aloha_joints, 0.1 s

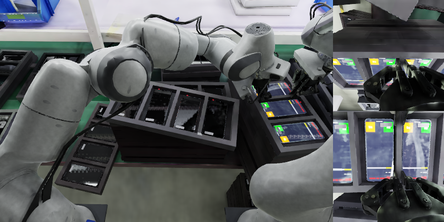R joints -22 13 -6 -122 14 125 43, 490 -519 342, -3 22 -97, 99 15 0, 14. L joints -29 54 -37 -74 25 138 15, 469 -381 340, 6 -37 -93, 99 17 0, 15. Camera -123 -5 991, 62 1 -79, 2 -100 0
[-0.503, 0.941, -0.644, -1.284, 0.440, 2.412, 0.270, 0.17, -0.382, 0.226, -0.113, -2.125, 0.241, 2.188, 0.753, 0.17]

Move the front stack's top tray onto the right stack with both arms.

[-0.503, 0.953, -0.639, -1.286, 0.444, 2.427, 0.272, 0.48, -0.384, 0.245, -0.110, -2.121, 0.246, 2.200, 0.740, 0.48]
